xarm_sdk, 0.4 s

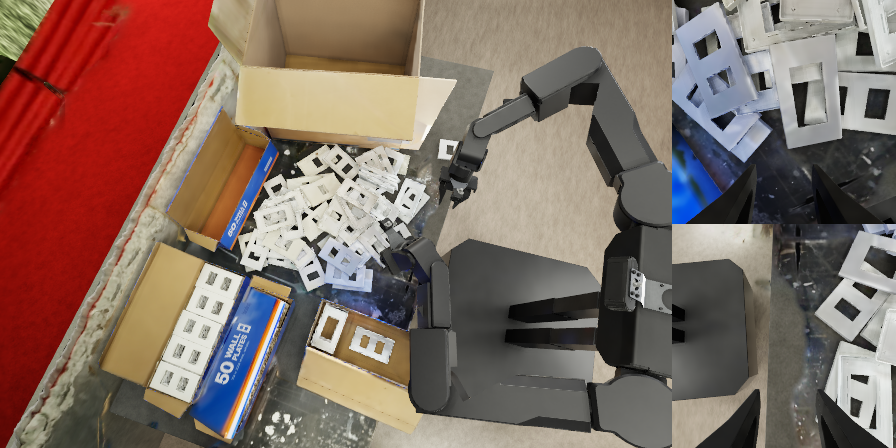R 345 -225 134, 5 57 -82, 100 -10 -1, 36. L 473 -35 120, 34 -4 -94, -65 -73 -21, 38. Camera 554 203 1263, 7 -25 -97, -97 -25 -1
right.set_servo_cartesian([344.8, -225.3, 134.4, -179.4, -34.8, 84.0])
right.set_gripper_position(309)
left.set_servo_cartesian([473.3, -34.9, 119.8, -167.6, -16.0, -45.3])
left.set_gripper_position(323)

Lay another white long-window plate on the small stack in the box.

right.set_servo_cartesian([345.0, -225.2, 134.3, -179.4, -34.8, 84.0])
right.set_gripper_position(301)
left.set_servo_cartesian([476.5, -84.9, 100.1, -164.4, -16.6, -36.1])
left.set_gripper_position(333)
